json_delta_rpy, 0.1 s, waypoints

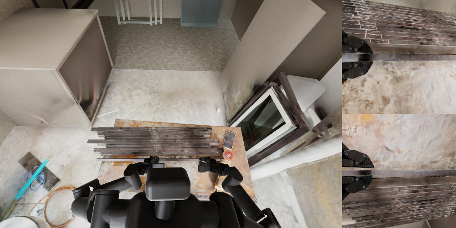R 419 -240 43, 52 37 -77, 82 3 57, 17. L 405 85 44, 55 -32 -77, -82 -4 -57, 17. Camera -85 -14 1231, 62 1 -79, 3 -100 2

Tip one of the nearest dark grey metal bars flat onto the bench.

{"right": {"position": {"x": -0.3, "y": 1.8, "z": 5.9}, "rotation": {"roll": -0.2, "pitch": -0.5, "yaw": 0.0}, "grip": 0.04}, "left": {"position": {"x": -0.2, "y": 1.8, "z": 3.8}, "rotation": {"roll": -0.7, "pitch": -0.2, "yaw": 0.1}, "grip": 0.05}}
